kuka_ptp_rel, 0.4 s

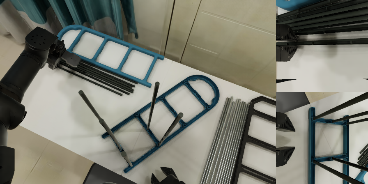R joints -34 -62 95 -140 -55 33 -33, 186 -45 69, 29 50 -81, 86 -50 0, 35. L joints -34 46 -24 -47 -64 -8 -68, 441 622 18, 3 41 -91, -100 2 -3, 9. Camera 150 28 888, 35 16 -92, 42 -91 0

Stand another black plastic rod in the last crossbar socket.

R: GRIP(34.8)
L: PTP_REL {A1 -0.54, A2 -0.12, A3 -0.24, A4 0.77, A5 -0.11, A6 -0.45, A7 0.15}
L: GRIP(0.0)
